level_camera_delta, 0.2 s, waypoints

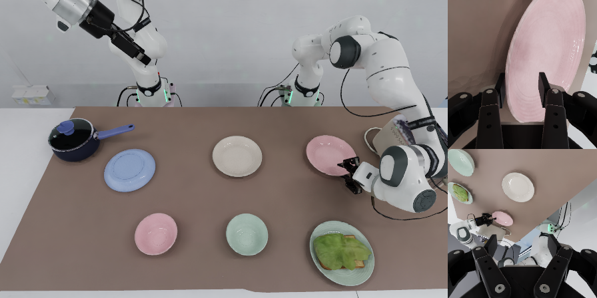R -212 428 619, 63 78 7, -41 26 87, 78. L 464 857 521, -18 70 70, -18 -72 67, 40. Camera 886, 1 81 59, 100 -1 0

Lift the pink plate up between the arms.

R500500500500500500499 L499500500501500500499
